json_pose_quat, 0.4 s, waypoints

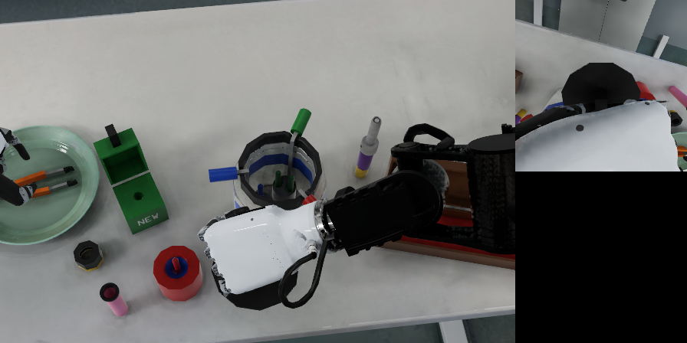R 349 45 148, 11 3 -99, -28 96 0, 13, tips -26 121 183, -32 161 205, -38 125 157, -59 130 148, -79 136 140. L 546 358 58, 17 -49 -85, 97 25 5, 43, tips 9 110 196, 11 186 203, 23 127 151, 45 133 145, 66 138 140. Camera 82 64 888, 47 -4 -88, -8 -100 0
{"right": {"position": [0.349, 0.045, 0.148], "rotation": [0.055, -0.141, 0.988, 0.006], "gripper": 0.013, "thumb": [-0.026, 0.121, 0.183], "index": [-0.032, 0.161, 0.205], "middle": [-0.038, 0.125, 0.157], "ring": [-0.059, 0.130, 0.148], "little": [-0.079, 0.136, 0.140]}, "left": {"position": [0.546, 0.358, 0.058], "rotation": [0.228, 0.594, 0.758, -0.144], "gripper": 0.043, "thumb": [0.009, 0.110, 0.196], "index": [0.011, 0.186, 0.203], "middle": [0.023, 0.127, 0.151], "ring": [0.045, 0.133, 0.145], "little": [0.066, 0.138, 0.140]}}

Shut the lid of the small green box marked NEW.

{"right": {"position": [0.389, 0.032, 0.223], "rotation": [0.054, 0.047, 0.997, -0.002], "gripper": 0.000}, "left": {"rotation": [0.228, 0.595, 0.757, -0.143], "gripper": 0.050}}
